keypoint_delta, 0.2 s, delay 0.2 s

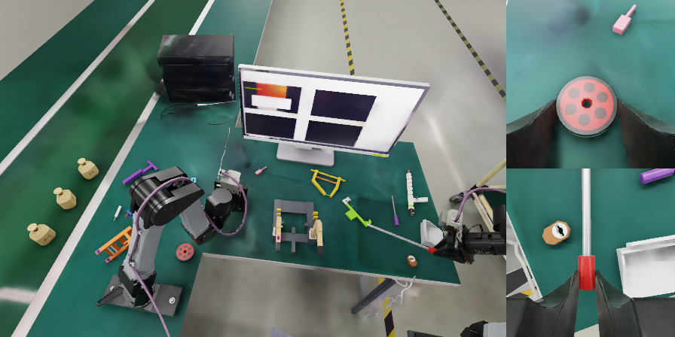R 543 808 314, -61 73 31, 46 1 89, 15. L -58 851 547, 31 27 91, 95 0 -32, 59. Camera 869, 0 79 61, 100 0 0

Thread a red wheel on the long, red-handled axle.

R480495499515505514499503488 L500479499460499514538500488
